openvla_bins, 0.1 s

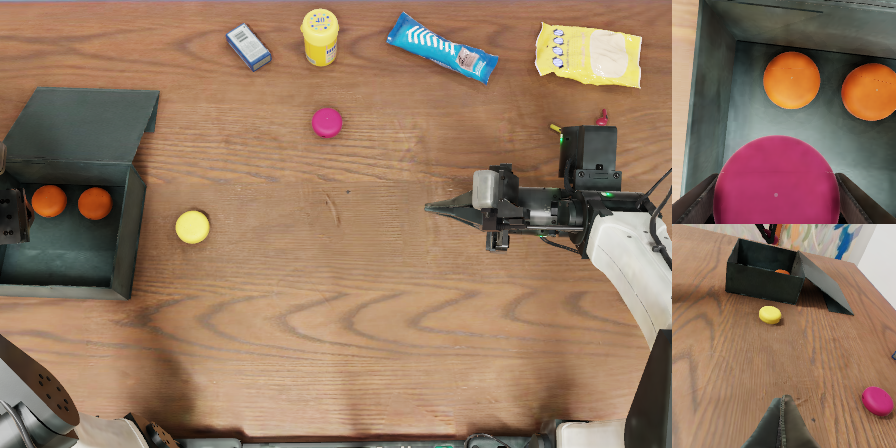R 123 -21 772, -96 -5 27, 8 -99 11, 0. L -437 -12 836, -6 -7 100, 100 -7 6, 49. Camera 906, 1 -33 -94

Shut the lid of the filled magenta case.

128 128 128 128 128 128 0 128 128 128 129 128 128 117
